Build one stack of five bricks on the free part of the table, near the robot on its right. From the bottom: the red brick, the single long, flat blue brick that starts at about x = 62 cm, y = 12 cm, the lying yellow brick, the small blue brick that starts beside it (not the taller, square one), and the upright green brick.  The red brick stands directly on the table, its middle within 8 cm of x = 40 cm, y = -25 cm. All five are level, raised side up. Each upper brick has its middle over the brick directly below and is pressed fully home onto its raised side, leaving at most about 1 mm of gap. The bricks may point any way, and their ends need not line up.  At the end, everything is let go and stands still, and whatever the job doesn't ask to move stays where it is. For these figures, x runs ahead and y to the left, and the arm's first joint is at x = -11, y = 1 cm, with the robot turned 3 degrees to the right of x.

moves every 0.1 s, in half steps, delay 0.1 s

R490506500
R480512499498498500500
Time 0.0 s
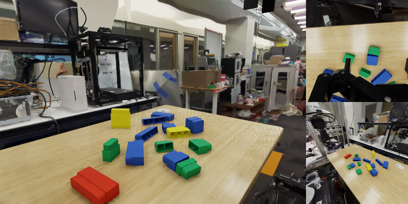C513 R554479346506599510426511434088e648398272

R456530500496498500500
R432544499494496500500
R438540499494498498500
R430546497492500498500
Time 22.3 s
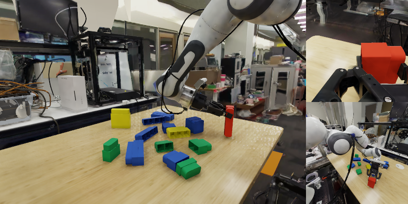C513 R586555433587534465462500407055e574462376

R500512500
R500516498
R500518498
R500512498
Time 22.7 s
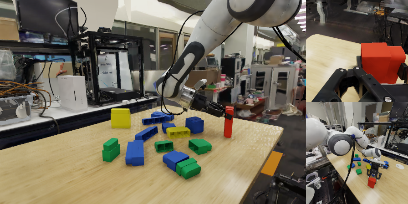C513 R586556433587534465462500407055e574463376

R500508500
R500508498
R500508498
R500508498
R500508498
R500508498
R500508498
R500504498500502502533
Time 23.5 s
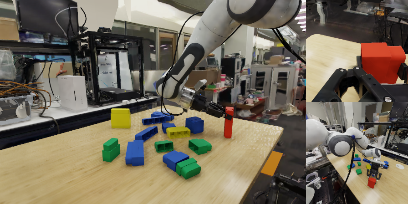C513 R586557433587534465462500407055e574465376

R500500498500502502533
R500500498500502502533
R500498498500502502526
R498498500500494502517
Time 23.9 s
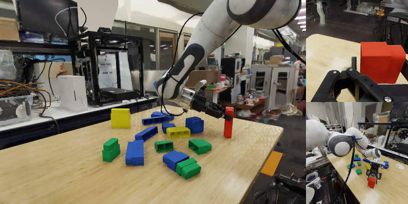C513 R587557433587533464462500407079e574465376

R496496500500488504508
R494496500498474506500
R494492494496462508500
R495486488496454510500
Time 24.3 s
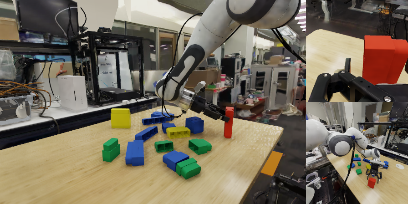C513 R586560435589535471469500405087e573463375

R495476480494450510500
R497470476493448512500
R501470472491448512500
R505470468491448512500
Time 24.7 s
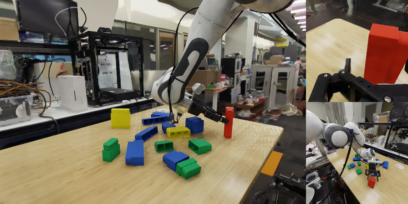C513 R582562438592539496497497400087e571451372

R510474466491448512500
R512476467491446512500
R512478467491446514500
R514478465491446514500
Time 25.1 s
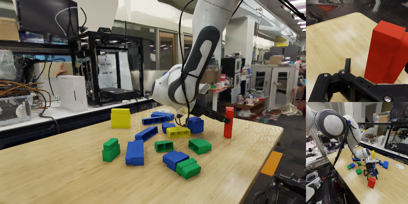C513 R581562439588544519524494403087e571439369

R516480465491448514500
R518480465493450514500
R520484465493450516500
R524486465495450516500
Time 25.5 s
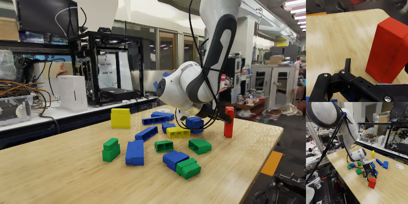C513 R580563439577549541550492414087e574430366

R526488465495450516500
R526490463493452516500
R526490463493452518500
R524492463491454518500
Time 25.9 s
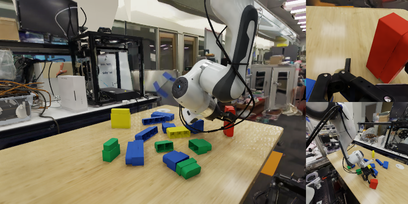C513 R581565440563552557570493429087e576424364

R524492461491456518500
R524492461491462516500
R524492459491466516500
R522492459491474516500
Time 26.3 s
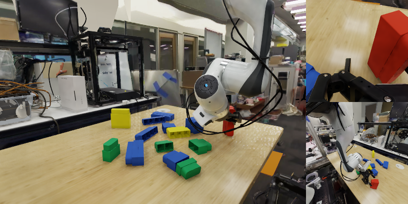C513 R582566441544556570586495449087e579420363

R520490461491480514500
R518488461491486514500
R516488461493490512500
R514488461493494512500
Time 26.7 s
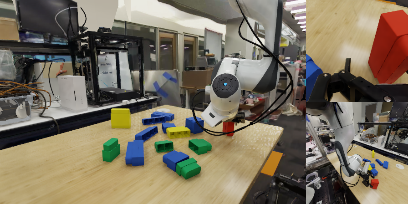C513 R582567441532558575593497462087e581418363

R514486461494500510500
R514486461494502510500
R514486463494504510500
R516486463494504510500
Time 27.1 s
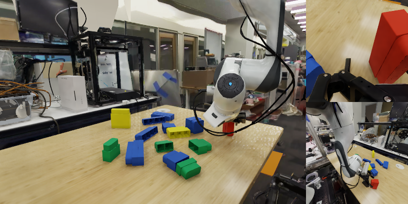C513 R582567441530559575593497465087e582417363

R516486465496504508500
R515486473496504504500
R509492482
R502496490
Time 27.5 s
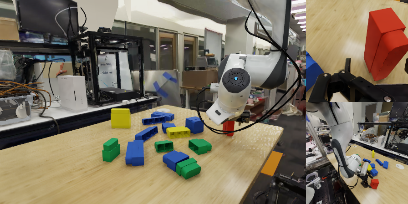C513 R584565437529561573593500463087e584415362

hold
R498506502
R498508502
R498508504
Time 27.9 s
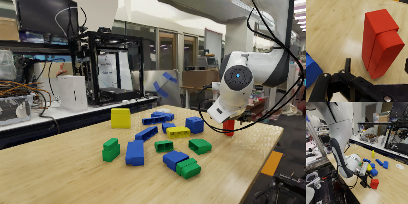C513 R584565436529562573593500463087e585413361

R498508504
R500506504
R500506504
R500506504
R500506504
R500506504
R500504504
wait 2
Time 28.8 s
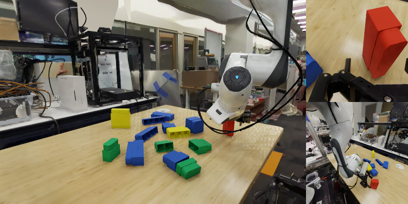C513 R584566436529562573593500462087e584414361

hold
hold
hold
R502496500500498498460
R502496500500498498460
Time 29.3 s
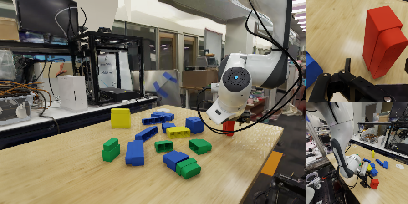C513 R584566436530562573593500462086e584414361

R502496500500500500460
R500496500502500500460
R500498500502500500460
R500498498500500500460
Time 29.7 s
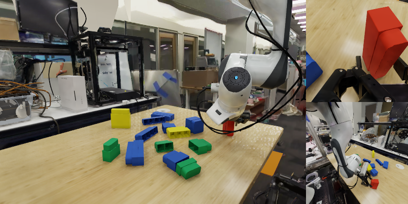C513 R584565437530562573593499463052e584414361

R500498498500500500460
R500498498500500500461
R500500498500500500470
R500500496500500500475
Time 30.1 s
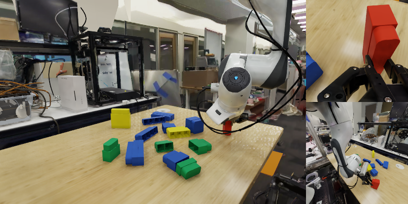C513 R584565437530561573593499463017e584414361

R500500496500500500483
R500500498500500500492
R502500498
R502498498
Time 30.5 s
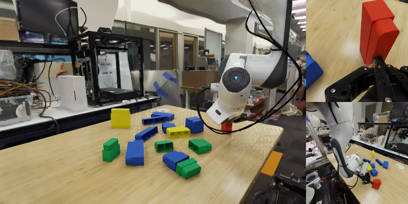C513 R584565437530562573593499463000e584414361

R502498498
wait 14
R500490500
R498478500
R498452500498500500500
R500428500494502500500
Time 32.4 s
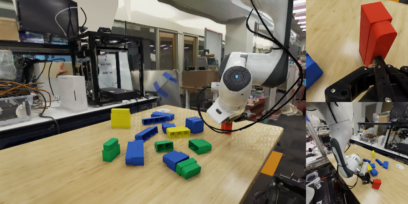C513 R584563437530561573593500463000e585412360

R502430498478506497500
R504442498464510496500
R506466500454512496500
R506488504450512498500
